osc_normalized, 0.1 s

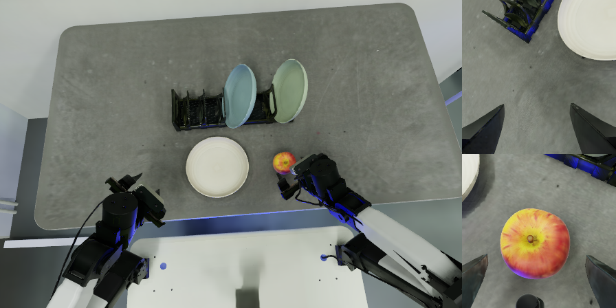R 255 -162 55, 59 34 -74, 50 -87 0, 88. L 212 239 158, 72 -12 -69, -62 -57 -54, 60. Camera 65 22 853, 30 -1 -96, -6 -100 -1

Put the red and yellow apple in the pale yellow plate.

[0.029, 0.015, -0.035, 0.000, 0.000, 0.000, -1.00, 0.000, 0.000, 0.000, 0.003, 0.001, -0.002, -0.37]
